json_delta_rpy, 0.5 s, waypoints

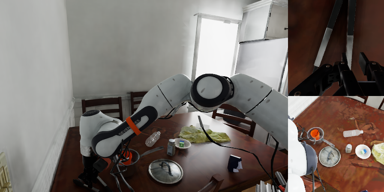R 701 262 55, 4 1 -100, -25 97 0, 27. Camera 182 574 601, 59 -78 -22, -79 -61 3

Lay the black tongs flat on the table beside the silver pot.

{"arm": {"position": {"x": -38.6, "y": -13.8, "z": 90.9}, "rotation": {"roll": -0.6, "pitch": 2.2, "yaw": -0.1}}}
